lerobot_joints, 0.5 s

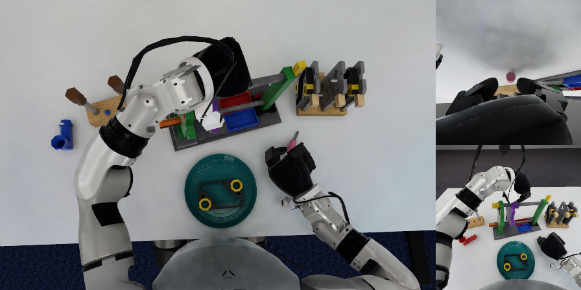R joints 6 -62 48 -19 -102 26 -8, 265 -178 29, 66 -37 -65, 48 87 0, 28, tips -12 63 125, -13 99 122, -48 41 56. L joints -73 28 -40 22 37 -30 -38, 366 7 216, 28 18 -94, 22 -97 -12, 28, tips 9 58 124, 10 95 131, 47 35 55. Camera 155 15 692, 20 -1 -98, -3 -100 1
{"right_j1.pos": 5.6, "right_j2.pos": -61.6, "right_j3.pos": 47.9, "right_j4.pos": -19.1, "right_j5.pos": -101.7, "right_j6.pos": 25.6, "right_j7.pos": -7.8, "right_grip.pos": 30, "right_thumb_x.pos": -12.5, "right_thumb_y.pos": 63.1, "right_thumb_z.pos": 124.8, "right_index_x.pos": -13.0, "right_index_y.pos": 99.2, "right_index_z.pos": 122.2, "right_middle_x.pos": -48.2, "right_middle_y.pos": 40.9, "right_middle_z.pos": 55.8, "left_j1.pos": -73.2, "left_j2.pos": 28.1, "left_j3.pos": -39.8, "left_j4.pos": 22.3, "left_j5.pos": 37.2, "left_j6.pos": -30.3, "left_j7.pos": -38.3, "left_grip.pos": 30, "left_thumb_x.pos": 8.7, "left_thumb_y.pos": 58.5, "left_thumb_z.pos": 123.8, "left_index_x.pos": 9.9, "left_index_y.pos": 94.6, "left_index_z.pos": 130.7, "left_middle_x.pos": 47.0, "left_middle_y.pos": 35.1, "left_middle_z.pos": 55.0}

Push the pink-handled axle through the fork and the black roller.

{"right_j1.pos": -0.4, "right_j2.pos": -60.3, "right_j3.pos": 53.1, "right_j4.pos": -12.3, "right_j5.pos": -97.9, "right_j6.pos": 27.2, "right_j7.pos": -11.1, "right_grip.pos": 36, "right_thumb_x.pos": -12.4, "right_thumb_y.pos": 64.0, "right_thumb_z.pos": 124.7, "right_index_x.pos": -13.0, "right_index_y.pos": 99.1, "right_index_z.pos": 122.2, "right_middle_x.pos": -48.2, "right_middle_y.pos": 40.9, "right_middle_z.pos": 55.8, "left_j1.pos": -73.2, "left_j2.pos": 28.1, "left_j3.pos": -39.8, "left_j4.pos": 22.3, "left_j5.pos": 37.2, "left_j6.pos": -30.3, "left_j7.pos": -38.3, "left_grip.pos": 3, "left_thumb_x.pos": 8.7, "left_thumb_y.pos": 58.5, "left_thumb_z.pos": 123.8, "left_index_x.pos": 10.1, "left_index_y.pos": 95.1, "left_index_z.pos": 130.8, "left_middle_x.pos": 47.0, "left_middle_y.pos": 35.1, "left_middle_z.pos": 55.0}
